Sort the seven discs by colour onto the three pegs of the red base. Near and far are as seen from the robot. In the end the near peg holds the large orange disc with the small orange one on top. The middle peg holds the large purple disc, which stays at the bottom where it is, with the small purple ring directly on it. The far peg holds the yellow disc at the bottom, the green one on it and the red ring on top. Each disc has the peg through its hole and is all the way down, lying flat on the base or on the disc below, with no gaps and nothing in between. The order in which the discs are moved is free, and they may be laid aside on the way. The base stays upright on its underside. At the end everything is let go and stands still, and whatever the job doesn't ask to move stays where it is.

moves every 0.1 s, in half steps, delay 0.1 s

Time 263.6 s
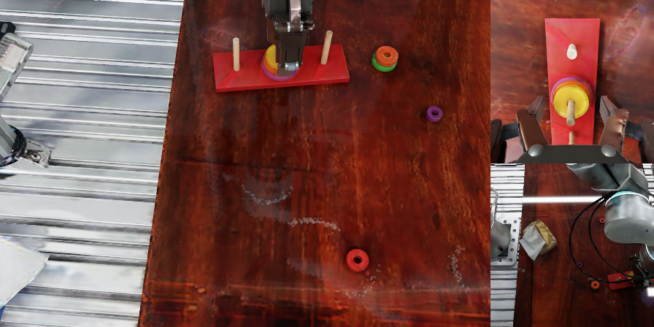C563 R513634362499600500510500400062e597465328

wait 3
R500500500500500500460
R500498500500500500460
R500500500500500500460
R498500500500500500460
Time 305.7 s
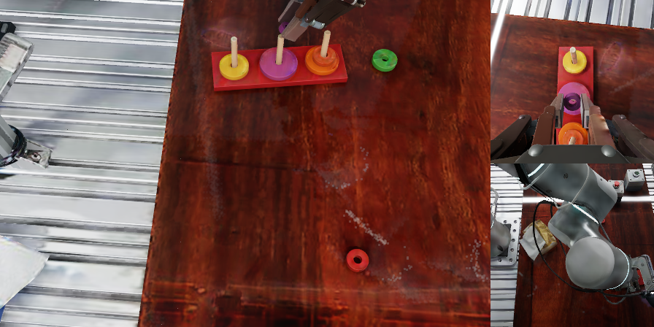C563 R514622363453587488511492401019e618459343

R494506498
R498506500
R498504500
R496504500
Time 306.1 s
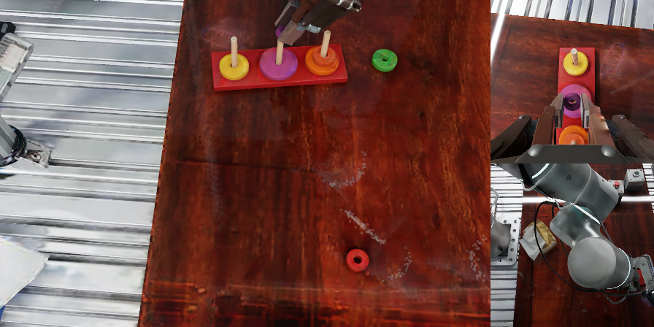C563 R513623362453587488511492401019e616459343

R496504500
R498504500
R498504498
R496504498503500492490
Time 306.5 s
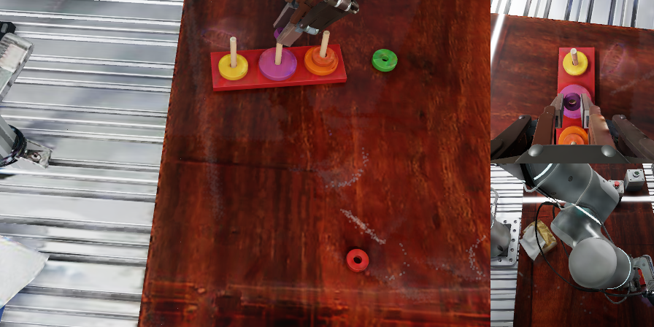C563 R512624362453587488511492401019e615460343

R496504498505500484490
R498502500507498479490
R500502504508498477490
R500502506508498475490
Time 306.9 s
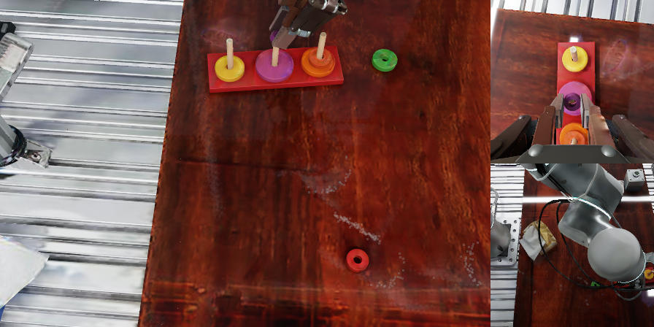C563 R511624361463592490509493401019e611459336

R500502506508498475490
R500500506510498473490
R498500506510498471490
R492498507510498469490
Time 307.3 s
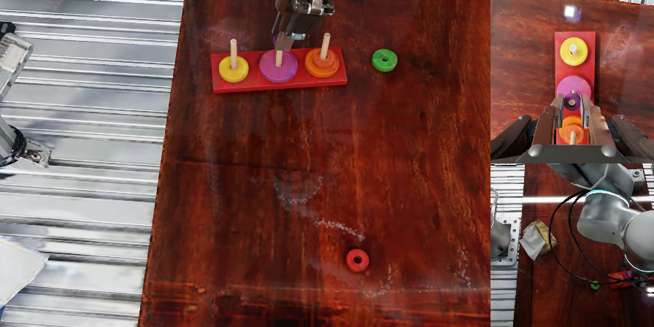C563 R512625361483598495509496400019e607459328

R487496509512500467490
R478492508507500483490
R476492504
R496498506
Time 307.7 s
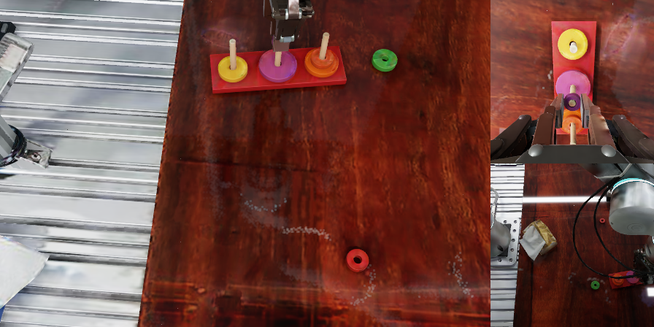C563 R512625361500600500509500400019e601462324

R502502504
hold
hold
hold
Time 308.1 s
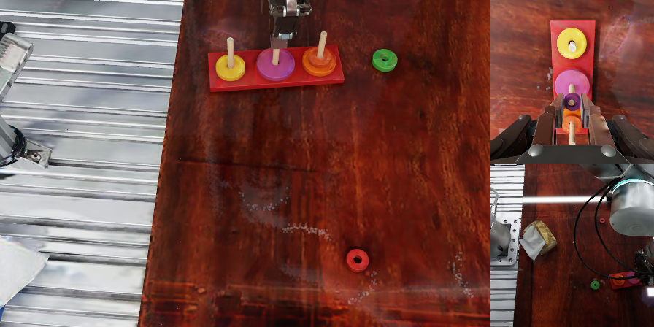C563 R511625362500600500509500400019e600462324

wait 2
R502508500
R504516500
R508520499
R508516497
R506514498
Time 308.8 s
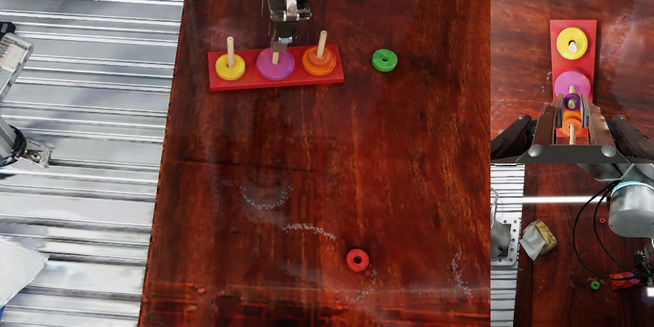C563 R511627362499600500509500400019e599463324

R504516500
R506518500
R506516498
R504514498
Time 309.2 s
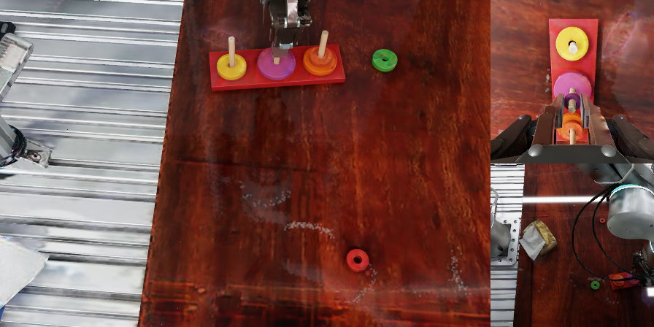C563 R512630362499600500509500400019e598464324

R504514498
R504512498
R504512498
R504510498
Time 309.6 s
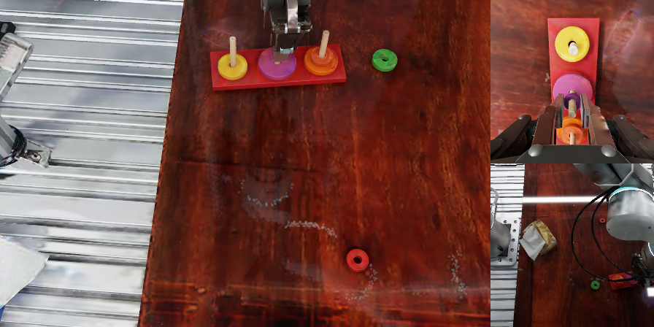C563 R512632362499600500509500400019e597465324

R504510498
R504508498
R502508498
R502508498
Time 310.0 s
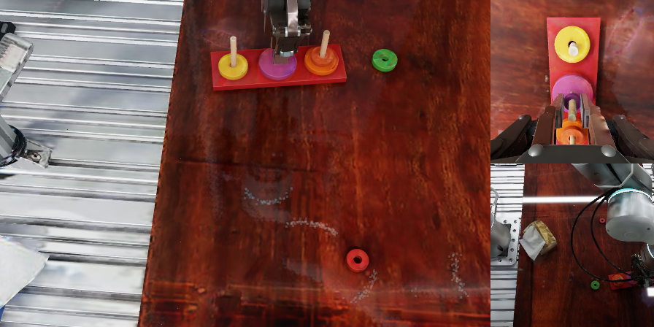C563 R512633362499600500509500400019e596465325

R502508498
R502508498
R502508498
R502508498
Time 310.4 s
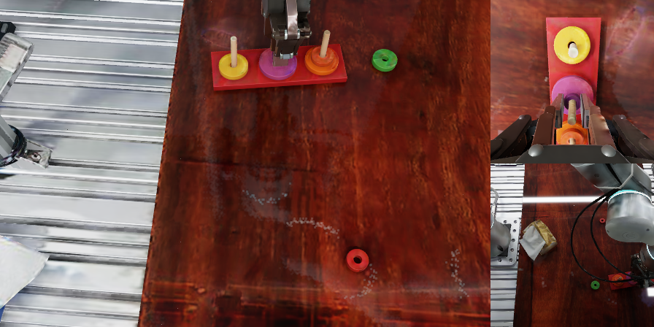C563 R512634362499600500509500400019e595466325

R502508498
R502508498
R502508498
R502506498
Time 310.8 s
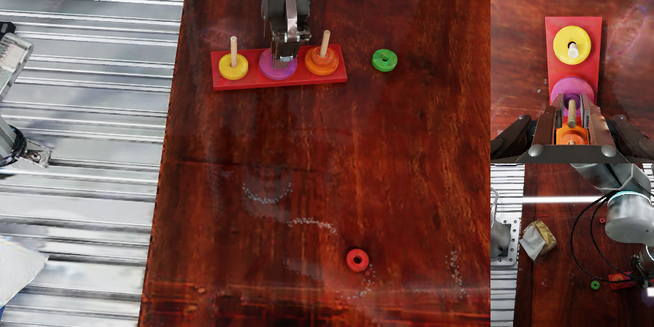C563 R512635362500600500509500400019e594466325

R502504498
hold
hold
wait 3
R502500500500500498540
